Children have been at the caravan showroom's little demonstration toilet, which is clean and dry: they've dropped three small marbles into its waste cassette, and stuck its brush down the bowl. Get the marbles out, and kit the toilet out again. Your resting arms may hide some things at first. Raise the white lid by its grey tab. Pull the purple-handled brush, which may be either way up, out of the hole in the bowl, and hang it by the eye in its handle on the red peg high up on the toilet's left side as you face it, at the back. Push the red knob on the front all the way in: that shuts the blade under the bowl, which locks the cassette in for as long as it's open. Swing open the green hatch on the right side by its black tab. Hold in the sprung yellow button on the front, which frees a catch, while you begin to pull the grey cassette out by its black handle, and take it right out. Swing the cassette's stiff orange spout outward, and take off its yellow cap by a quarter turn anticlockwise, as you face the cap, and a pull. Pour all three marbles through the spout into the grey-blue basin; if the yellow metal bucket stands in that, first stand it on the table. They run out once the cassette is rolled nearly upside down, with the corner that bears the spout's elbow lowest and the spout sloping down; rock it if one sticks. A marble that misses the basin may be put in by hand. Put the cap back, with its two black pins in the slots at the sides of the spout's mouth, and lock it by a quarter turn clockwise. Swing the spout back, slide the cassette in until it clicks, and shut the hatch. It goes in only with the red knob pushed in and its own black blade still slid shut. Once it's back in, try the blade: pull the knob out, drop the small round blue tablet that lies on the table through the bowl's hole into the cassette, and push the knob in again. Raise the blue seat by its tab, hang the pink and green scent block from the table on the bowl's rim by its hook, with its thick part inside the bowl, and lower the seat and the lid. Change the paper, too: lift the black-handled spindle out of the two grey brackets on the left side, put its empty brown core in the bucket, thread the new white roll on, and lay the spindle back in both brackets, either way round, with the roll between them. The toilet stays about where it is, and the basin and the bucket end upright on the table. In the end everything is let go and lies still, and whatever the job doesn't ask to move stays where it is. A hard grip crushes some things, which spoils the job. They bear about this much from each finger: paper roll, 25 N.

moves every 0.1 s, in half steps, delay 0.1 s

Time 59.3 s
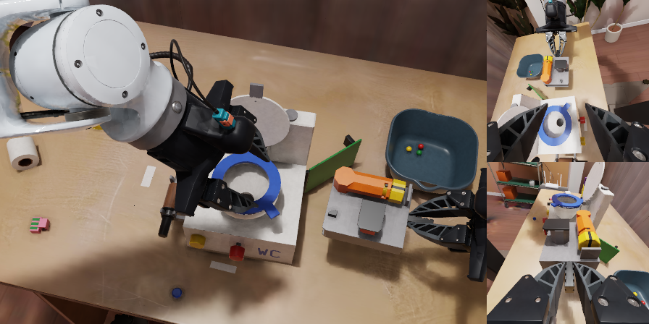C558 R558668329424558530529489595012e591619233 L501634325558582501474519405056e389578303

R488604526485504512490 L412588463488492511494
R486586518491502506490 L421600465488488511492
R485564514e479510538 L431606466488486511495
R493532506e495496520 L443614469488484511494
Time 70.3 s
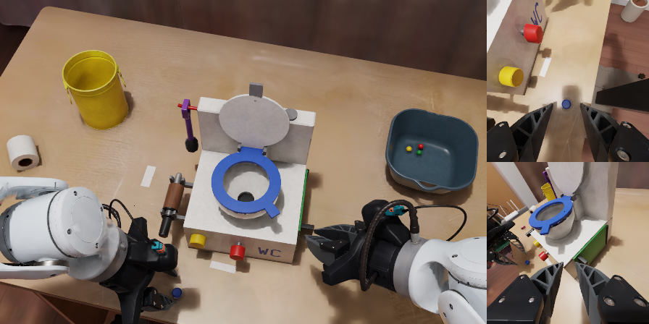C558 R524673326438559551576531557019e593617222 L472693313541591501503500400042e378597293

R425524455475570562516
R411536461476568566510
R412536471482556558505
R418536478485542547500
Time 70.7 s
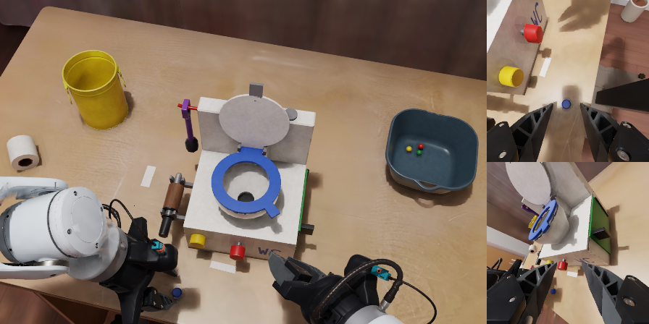C558 R510677318450543575567574502039e584627206 L472693313541591501503500400042e378597293

R452522490492522525500
R482512492498506507500
hold
hold
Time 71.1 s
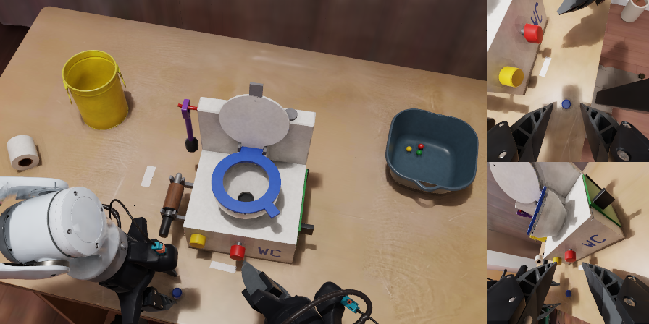C558 R502681316455539580555583490039e575636202 L472693313541591501503500400042e378597293

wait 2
R486514524 L502508501
R474526550499498502500 L506516500
R473520554 L510526498
R479514549 L511532495
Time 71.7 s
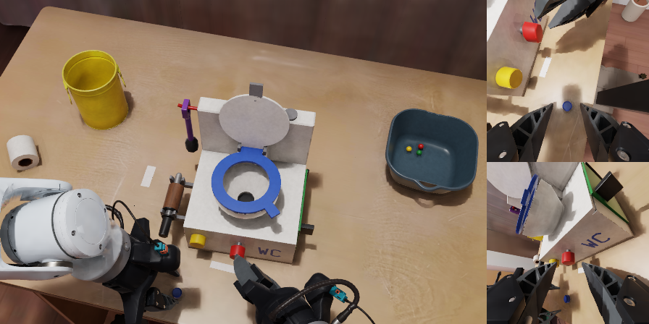C558 R499684321454539580554584490039e572641205 L473695313541591501503500400042e379598294

R488508526 L509528496
R497500511 L508522498
R500500502501500498473 L504512499500500500466
R500498502501500498473 L501506498500500500466
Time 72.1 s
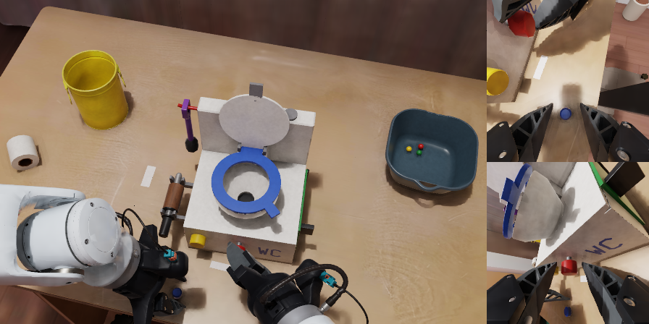C558 R496686326454539580554584490034e568644209 L475699312541591501503500400035e382601296

R500498502500500500483 L500502500500500500480
R502498501500500500490 L500502500500500498494
R502498501500500500490 L500502500500500498494
R500498502500500500490 L498502499498500500494
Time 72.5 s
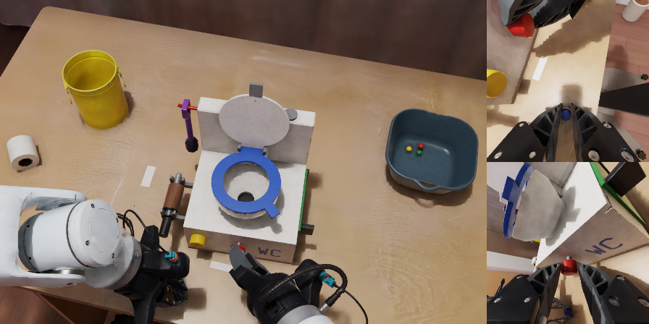C558 R496686326454539580554584490023e568644209 L475699312541591501503500400015e382601296

R498500492
R497500482
R497498474
R494500470
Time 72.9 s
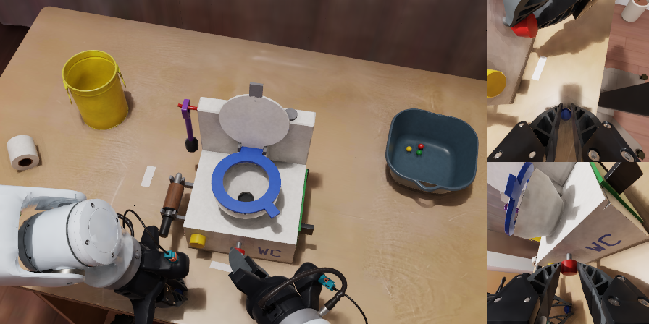C558 R496686324454539580554584490023e569643208 L475700312541591501502500400015e382601296

R495500472
R495500474
R498500484
R500500492
